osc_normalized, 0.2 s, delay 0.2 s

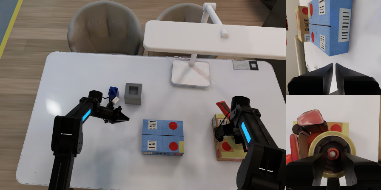R 382 -426 211, 1 -42 -91, -100 -2 0, 23. L 492 70 99, -2 -86 -50, -1 50 -86, 0. Camera 67 -26 1104, 49 2 -87, 3 -100 -1

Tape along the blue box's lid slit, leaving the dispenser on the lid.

[0.009, 0.147, 0.015, -0.004, -0.159, -0.427, 0.99, 0.000, 0.000, 0.000, 0.000, 0.000, 0.000, 1.00]
